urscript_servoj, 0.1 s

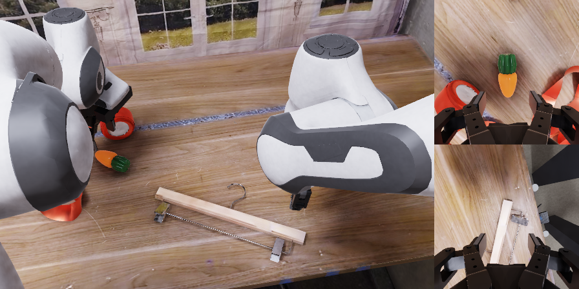R joints 0 -16 15 -153 6 136 73, 386 -148 193, -1 -1 -100, -95 30 1, 58. L joints 2 32 -5 -102 6 136 77, 662 223 107, 2 2 -100, -79 61 -1, 60. Camera -16 77 860, 62 -12 -78, -18 -98 0
servoj([0.0037, -0.2869, 0.2680, -2.6697, 0.0988, 2.3771, 1.2782]) # right
rq_move(81) # right
servoj([0.0379, 0.5666, -0.0899, -1.7887, 0.0970, 2.3696, 1.3373]) # left
rq_move(76) # left

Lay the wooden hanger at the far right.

servoj([-0.0038, -0.1218, 0.3273, -2.5927, 0.0674, 2.4676, 1.4397]) # right
rq_move(84) # right
servoj([0.0728, 0.4619, -0.1063, -1.8545, 0.0660, 2.3123, 1.3768]) # left
